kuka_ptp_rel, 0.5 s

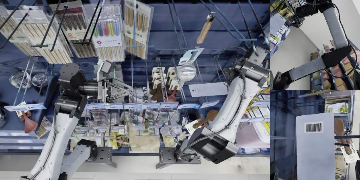R joints -34 81 96 -76 9 53, 251 -429 1122, 31 -40 -86, -95 -7 -31, 94. L joints -10 54 58 -7 83 -49, 165 30 1237, -5 -100 -1, -62 3 79, 98. Camera -102 -6 1707, 49 1 -87, 1 -100 -1

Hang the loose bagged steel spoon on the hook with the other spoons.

R: PTP_REL {A1 3.03, A2 7.41, A3 3.41, A4 -4.75, A5 5.30, A6 1.51}
R: GRIP(93.2)
